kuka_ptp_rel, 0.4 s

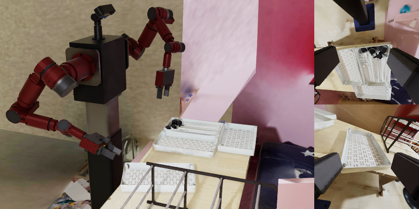R joints 52 -93 77 117 -51 -14 -154, 287 -426 104, 93 0 -36, 11 -95 28, 78. L joints -58 97 63 -98 0 -51 -19, 321 134 209, -8 -12 -99, 14 98 -13, 78. Camera 938 -1681 851, -32 88 -34, 94 34 0

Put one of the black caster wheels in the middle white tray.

L: PTP_REL {A1 5.32, A2 12.08, A3 12.37, A4 2.98, A5 -9.16, A6 11.35, A7 2.17}
L: GRIP(77.6)
